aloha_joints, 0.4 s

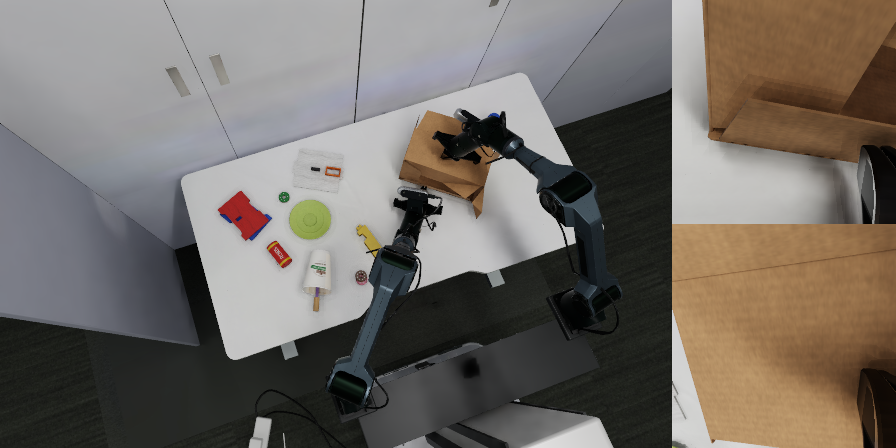R joints 12 134 -104 11 48 51, 500 -164 158, 21 19 -96, -67 -69 -28, 0. L joints -42 161 -93 -2 -40 -12, 453 -101 33, 68 -59 -43, -55 -80 24, 0. Camera 48 321 1455, 26 -9 -96, -32 -95 0
[-0.735, 2.814, -1.629, -0.037, -0.691, -0.203, 0.00, 0.202, 2.339, -1.807, 0.186, 0.838, 0.886, 0.00]

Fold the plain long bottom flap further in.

[-0.740, 2.790, -1.591, -0.031, -0.754, -0.196, 0.00, 0.206, 2.350, -1.800, 0.186, 0.859, 0.885, 0.00]
